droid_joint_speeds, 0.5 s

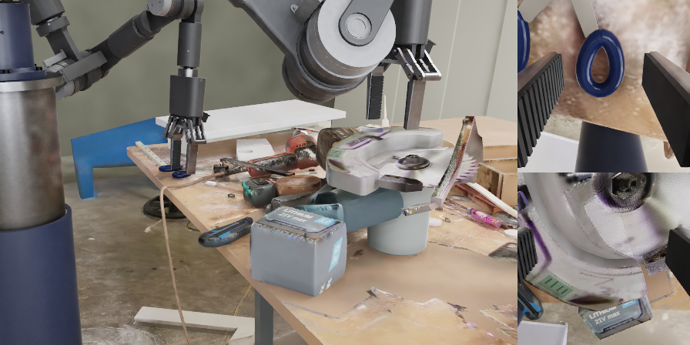R joints -51 62 89 -103 36 141 13, 456 -426 193, -3 0 -100, -3 -100 0, 74. L joints -112 -97 153 -100 -25 115 -86, 349 101 23, -11 -4 -99, 23 -97 1, 47. Camera -109 -1064 348, 47 84 -26, 88 -48 0

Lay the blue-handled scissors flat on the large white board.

[0.00, 0.00, 0.00, 0.00, 0.00, 0.00, 0.00, 0.01, 0.03, -0.03, -0.03, 0.02, 0.06, 0.03, 0.04, 1.00]
